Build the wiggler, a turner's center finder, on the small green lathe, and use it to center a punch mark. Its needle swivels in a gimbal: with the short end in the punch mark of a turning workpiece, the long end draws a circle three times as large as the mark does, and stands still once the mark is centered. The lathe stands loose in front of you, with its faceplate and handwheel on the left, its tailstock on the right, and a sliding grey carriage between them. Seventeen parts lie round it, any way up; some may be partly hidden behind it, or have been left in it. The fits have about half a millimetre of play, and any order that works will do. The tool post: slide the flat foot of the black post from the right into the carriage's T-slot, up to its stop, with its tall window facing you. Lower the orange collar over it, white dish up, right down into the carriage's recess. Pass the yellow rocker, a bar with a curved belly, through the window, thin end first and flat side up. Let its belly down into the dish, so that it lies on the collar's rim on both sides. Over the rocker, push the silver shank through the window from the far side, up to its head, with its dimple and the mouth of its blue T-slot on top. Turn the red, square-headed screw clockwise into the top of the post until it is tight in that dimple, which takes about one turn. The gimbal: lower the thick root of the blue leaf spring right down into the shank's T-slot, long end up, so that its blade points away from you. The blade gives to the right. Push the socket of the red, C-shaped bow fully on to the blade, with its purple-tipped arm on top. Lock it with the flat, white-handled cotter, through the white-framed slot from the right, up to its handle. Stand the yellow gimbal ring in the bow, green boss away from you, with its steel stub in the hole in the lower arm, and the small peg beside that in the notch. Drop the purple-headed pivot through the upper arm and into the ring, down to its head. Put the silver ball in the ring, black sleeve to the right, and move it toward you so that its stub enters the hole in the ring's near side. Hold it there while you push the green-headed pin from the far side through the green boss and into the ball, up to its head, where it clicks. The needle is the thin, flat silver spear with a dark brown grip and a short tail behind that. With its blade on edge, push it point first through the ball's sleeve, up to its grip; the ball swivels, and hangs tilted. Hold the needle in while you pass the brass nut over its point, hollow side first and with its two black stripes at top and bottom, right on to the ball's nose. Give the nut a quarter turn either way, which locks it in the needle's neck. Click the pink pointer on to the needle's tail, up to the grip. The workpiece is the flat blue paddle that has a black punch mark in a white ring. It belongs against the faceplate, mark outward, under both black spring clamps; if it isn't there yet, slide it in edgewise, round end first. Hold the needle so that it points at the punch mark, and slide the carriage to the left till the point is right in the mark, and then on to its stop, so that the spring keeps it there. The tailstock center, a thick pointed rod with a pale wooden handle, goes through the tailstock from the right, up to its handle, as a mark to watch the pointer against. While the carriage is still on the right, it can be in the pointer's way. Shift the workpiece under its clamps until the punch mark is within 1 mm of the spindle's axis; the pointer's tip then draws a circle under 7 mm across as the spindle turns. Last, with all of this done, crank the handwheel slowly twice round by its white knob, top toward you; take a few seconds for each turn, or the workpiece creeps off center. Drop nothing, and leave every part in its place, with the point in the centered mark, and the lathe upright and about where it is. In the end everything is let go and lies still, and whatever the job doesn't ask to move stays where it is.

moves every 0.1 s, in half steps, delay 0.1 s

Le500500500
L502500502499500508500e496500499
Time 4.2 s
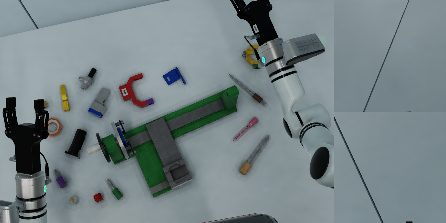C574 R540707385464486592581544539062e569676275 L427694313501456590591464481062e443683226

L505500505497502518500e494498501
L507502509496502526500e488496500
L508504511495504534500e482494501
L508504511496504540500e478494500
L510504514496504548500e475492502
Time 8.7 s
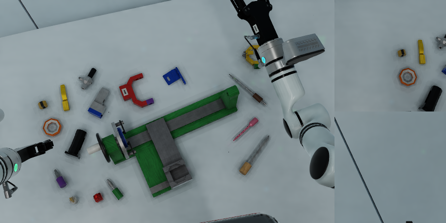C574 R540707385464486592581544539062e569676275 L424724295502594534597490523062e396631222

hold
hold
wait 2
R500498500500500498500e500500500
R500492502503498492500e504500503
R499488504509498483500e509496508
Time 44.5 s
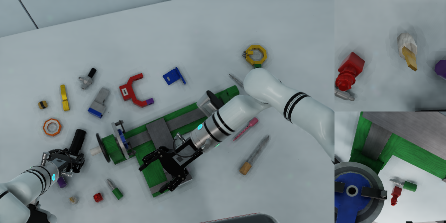C574 R487743280429554455566529431062e574670285 L437765299516589543405502531036e405650232

hold
hold
R511486506488510500500
R520474511476522500500
R529470519470526499493
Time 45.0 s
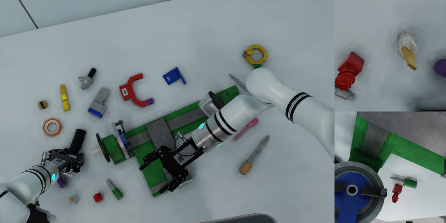C574 R488740281425549455561523424062e577670284 L437765299517589543405502531036e405650232

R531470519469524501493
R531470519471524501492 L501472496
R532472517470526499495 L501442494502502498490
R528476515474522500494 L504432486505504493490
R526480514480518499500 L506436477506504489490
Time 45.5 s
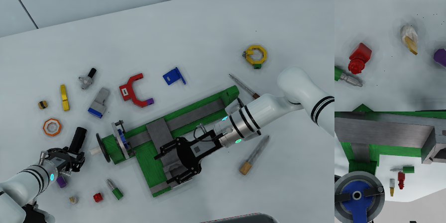C574 R495732284416538461543500410051e585671280 L438756298520587545406505533036e402644230

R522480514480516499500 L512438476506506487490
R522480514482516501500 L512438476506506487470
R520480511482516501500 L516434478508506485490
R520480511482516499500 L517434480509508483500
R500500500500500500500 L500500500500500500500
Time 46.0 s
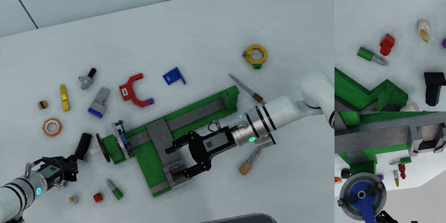C574 R499727287411532466531485406049e591671277 L443741291534581548409515539000e397631227

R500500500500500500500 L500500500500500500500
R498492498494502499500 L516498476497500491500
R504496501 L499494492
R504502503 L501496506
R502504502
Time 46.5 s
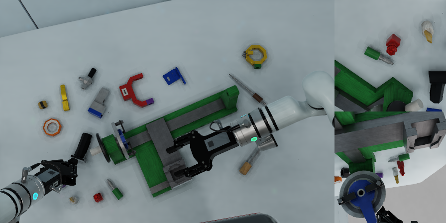C574 R499726287411531466530483406049e592671277 L444740290536580548410516540000e397627227

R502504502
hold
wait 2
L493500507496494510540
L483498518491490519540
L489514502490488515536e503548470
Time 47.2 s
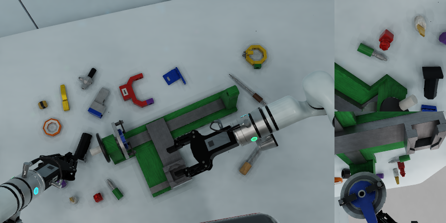C574 R499726287411531466530483406049e592671277 L442739293530582548408511538019e397630225

L492526499494494511516
L500524500497500508505
L501516504497498504500
L501512506499498504500
L501510506499498504500
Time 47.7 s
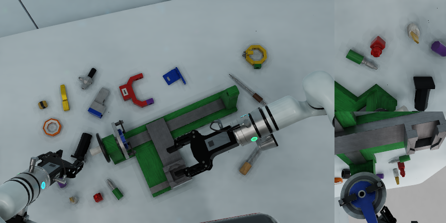C574 R499726287411531466530483406049e592671277 L440743294520587545405505532045e398638222

L501512504
L501512504499498504500
L501508504
L506504501
hold
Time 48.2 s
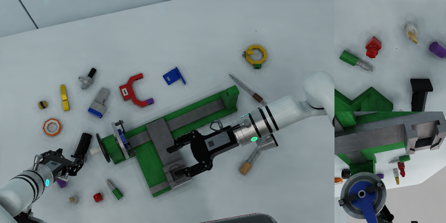C574 R499726287411531466530483406049e592671277 L439746295517588545405502530045e399642222

L504502501
L504502501
L504500501
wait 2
L502528500
L504552501
L507538497
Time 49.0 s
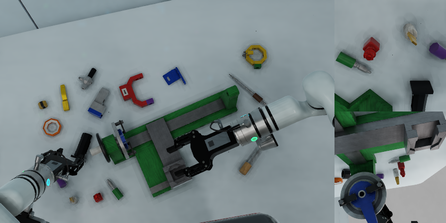C574 R499726287411531466530483406049e592671277 L439751295516588545405502531045e400644223

L508532499498502498500e508516511
L502538500
L504536501
L508518503
L505516505
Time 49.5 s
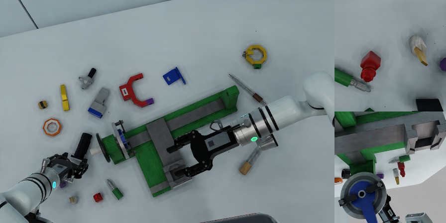C574 R499726287411531466530483406049e592671277 L440759294517588544405503531045e402650224

L503518507
L505516505
L505512507
L503510507
L503510505
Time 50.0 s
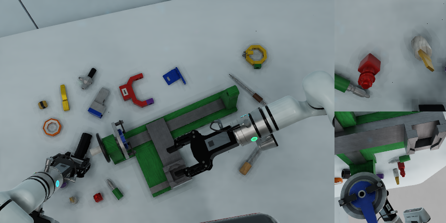C574 R499726287411531466530483406049e592671277 L440763296517588544405503531045e404652226

L503510507
L505510507
L505506505
L504502503
hold
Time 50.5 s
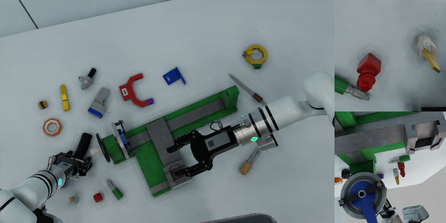C574 R499726287411531466530483406049e592671277 L441765297518588544405503531045e405654227

L500500502500500500460
L500500500498500502460
L500500500498500502465
L498500500500498500465
L500502500500498500465
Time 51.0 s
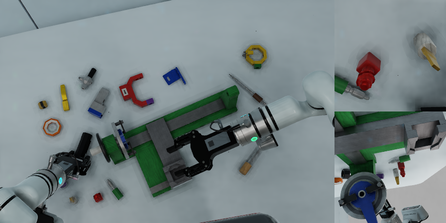C574 R499726287411531466530483406049e592671277 L441765297517588544405503531036e405654228

L500502498
hold
hold
hold
R511488506488510500488 L499470496
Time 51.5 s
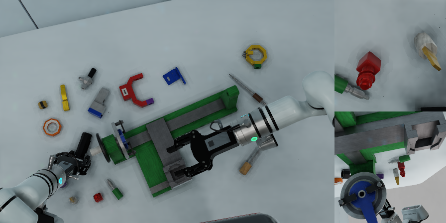C574 R499726287411531466530483406049e592671276 L441765297517588544405503531036e405653227

R520476511478518500488 L495440493
R517484509486514500493 L488454502
R513488508490510500500 L480458499502500500490
R515484510486512502500 L485440495
R518482511482514501500 L476426498502502500490
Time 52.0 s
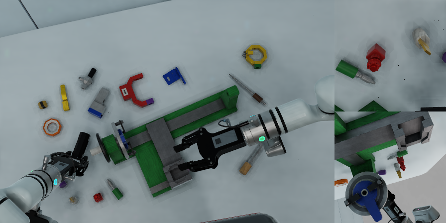C574 R502722289407527473518469407037e597671273 L441752295519588543405505531036e401645225

R512488504490510500500 L481452503
R513486506490510500500 L501458492508506491490
R518482511482514499500 L526448476511510480490
R518484513484514499500 L516450476511508482490
R518482513484516499500 L520452477513508480490
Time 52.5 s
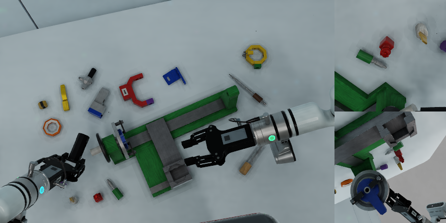C574 R506719291405524479510457410037e602670269 L443741291529584546408512537036e397633223

R522478514480520501500 L532448477516512476490
R519482509486514500500 L524458488513510482490
R519484509484514499500 L529456497515510482490e498488488
R520478513480518501500 L544450489516512478490e495502471
R518486511484514499500 L533466481511512483490
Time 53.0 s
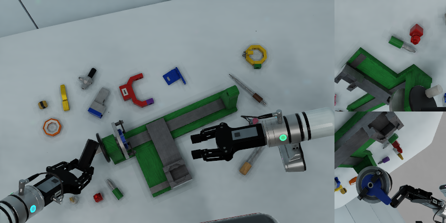C574 R510713294403521490496441419037e609669262 L453729284551569551416526548036e396624224

R518486511486512500500 L538468490511510483490
R518480511484516499500 L554462494513512480490
R518482511484516499500 L560464493512512478490e500528478
R519484509486514500500 L559472499511510482490e500536476
R518484511486514500500 L564474502511510483490
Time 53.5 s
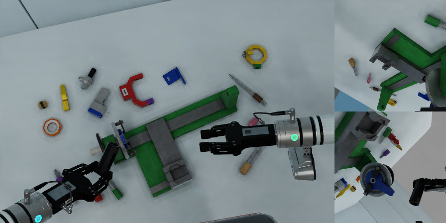C574 R514710296402521497487431428037e613666257 L464722283564556552425534557036e396627221

R518484511484514499500 L572472505509510479490
R513490508490510500500 L549478508508506485490e504534490
R508494503 L549478508508506487490e506538485
L560478508508508485490
L571474509511510482490
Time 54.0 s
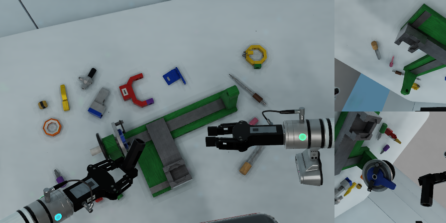C574 R517708297402521503482426436037e616664253 L480717284576541551435540565036e397637219

L551478508508508487490
L551480508508508487490
L563478512511508483490e518546511
L571474511511510482490e522552512
L552480506506508487490
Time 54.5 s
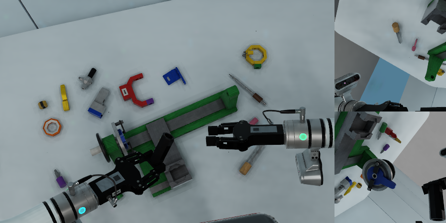C574 R517707297402521503482426436037e617664253 L495712286584527548445543572036e401647222

L528508504505504493490
L514524504
L512528500
L510518500
L508516499503502496490
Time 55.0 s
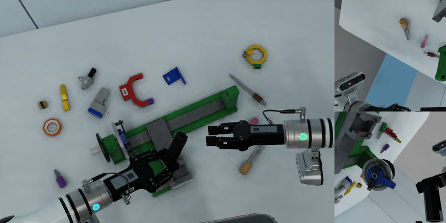C574 R517707297402521503482426436037e617664253 L499716287585524547447543573036e405654224

L506512499
L508508499
L506506501
L506508501
L506506501
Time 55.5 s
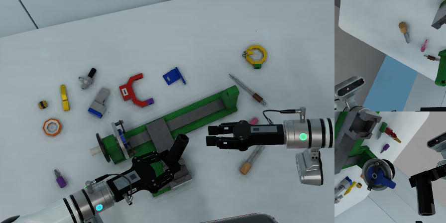C574 R517707297402521503482426436037e617664253 L500721287585523547448543574036e408658225

L506504499
hold
hold
hold
hold
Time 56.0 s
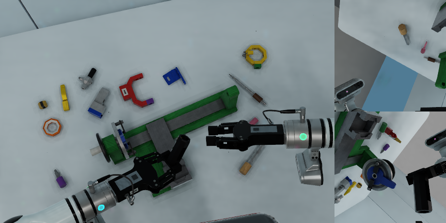C574 R517707297402521503482426436037e616665253 L500722287586522547449543574036e409659225

hold
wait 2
R479516493
R460528483
R466520482
R469514489499498504500
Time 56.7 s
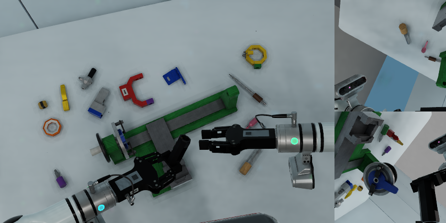C574 R512711295402521504482425436037e614667253 L500721287586522546449543574036e409659225

R467518489
R466518484
R479510491
R481506495
R478506497
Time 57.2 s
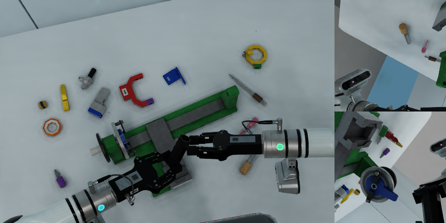C574 R507714294402520503483425436037e611670253 L500721287586522546449543574036e409659225

R479506495
R485504495
R484504497
R482504497
R482504497
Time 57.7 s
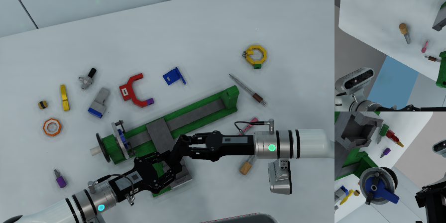C574 R503715294402520503483425436037e609672253 L500721287586522546449543574036e409659225

R485502495
R490502496
R495500495
R496500497500498500463
R496500497500498500463
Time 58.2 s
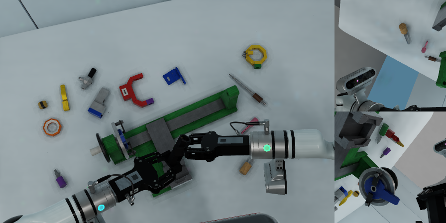C574 R501715293402519503484425436026e608672254 L500722287586522546449543574036e409659225

R498502500500500500475
R498502500500500500475
R500502500500500500475
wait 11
L500498500500502498514
L500500500500502498511
L502500502500500500508
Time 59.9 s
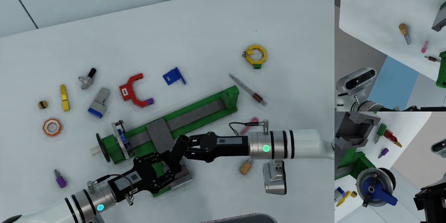C574 R501716293402520503483425436026e607672254 L501720287587520546450543575045e409659225

R498496500 L498508502
R498496500 L496506501
R498496500 L494506501
L496506499
hold
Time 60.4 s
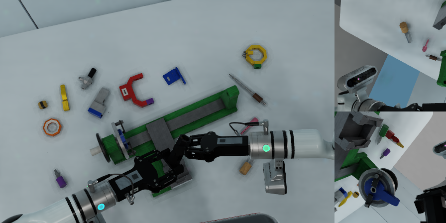C574 R501716294402520503483425436026e607672254 L500721287586521546449543575046e408659225

R503512519513500492490 L478498488
R508528540527500484490 L457490477
R514540553534504479490 L452500472501502506500
R520546554534506477490 L460508469504504511500
R516542527531500481490 L478530484509506522500
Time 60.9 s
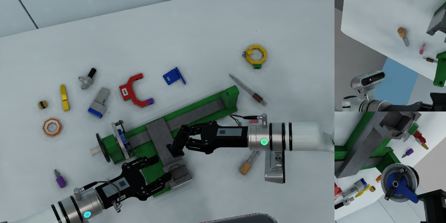C574 R503722301405529508475441423026e607672255 L493721283586524545449541576046e406656223

R519544523531502481490 L500548490512508528500
R523550508529504480490 L509552493513508530500
R523554494529502480490 L511550496512508528500
R524560474527502482490 L511546496510506526500
R526558466525504484490 L511542498510506524500
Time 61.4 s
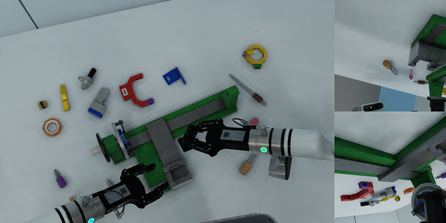C574 R508734304411542520467472410026e608673250 L492733280581540543447519582046e405655222

R520546465516502488490 L509530497507504517500e504502513
R517536472513502492490 L506514499503502509500e501496516
R516534476513504492490 L504500503
R516532476509504491490
R513526480507502495490
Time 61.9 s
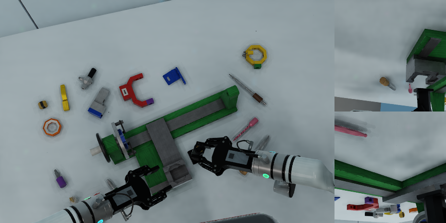C574 R513745296416547528464491407026e605675237 L494738280577547543447510584046e406655224

R508520485507502497490
R506516487503502496490
R504510490503502496490
R497506491
R491504491
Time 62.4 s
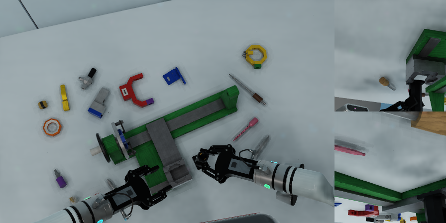C574 R515749293418548532463497407026e603675231 L494738280577547543447510584046e405655224

R487504490
R489504492
R489504492502500500490
R495502495
R498502498
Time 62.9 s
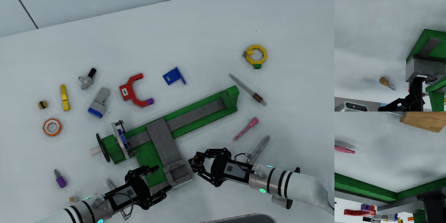C574 R513749292418548532463499407026e602676230 L494738280577547543447510584046e405655224

hold
hold
R497498495
R493494491500498500490
R495494493
hold
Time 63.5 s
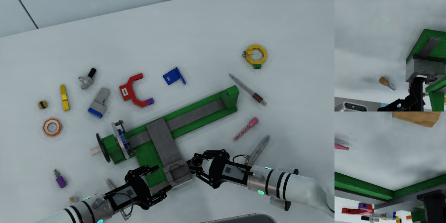C574 R511748290418547531463498407026e601676229 L494738280577547543447510584046e405655224

R504504499
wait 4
R498502498
R498502498500498498490
hold
hold
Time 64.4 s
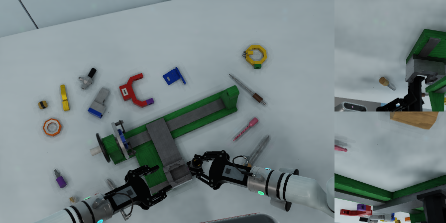C574 R512749290418548531464499407026e602676229 L494738280577547543447510584046e405655224

hold
hold
R498498502
R498498502
R498498502
hold
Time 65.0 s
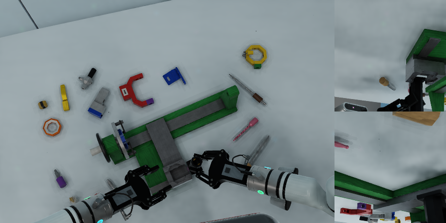C574 R511748290418548531464499407026e602676230 L494738280577547543447510584046e405655224

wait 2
R498500498
R496500497
R494502497
R494502497
R493500495
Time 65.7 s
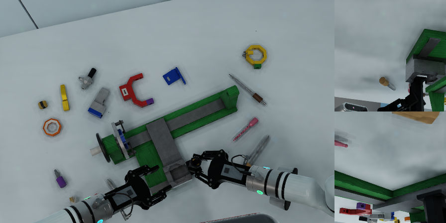C574 R511748290418548531464499407026e602676230 L494738280577547543447510584046e405655224

R493500495
R490500496
R488500496
R487498494
R487500494
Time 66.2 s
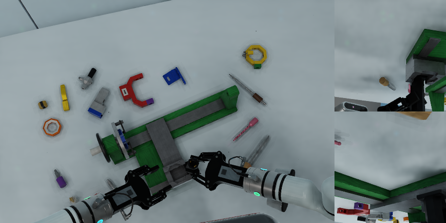C574 R509749289418549531464499407026e601676229 L494738280577547543447510584046e405655224

R489500494
R487500494
R487500494
R487500494
R489500494
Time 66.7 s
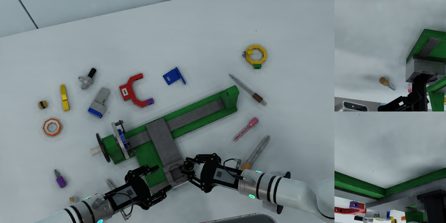C574 R506749288418548531464499407026e600676229 L494738280577547543447510584046e405655224

R489500494
R487500494
R487500494
R500500500
R500500500
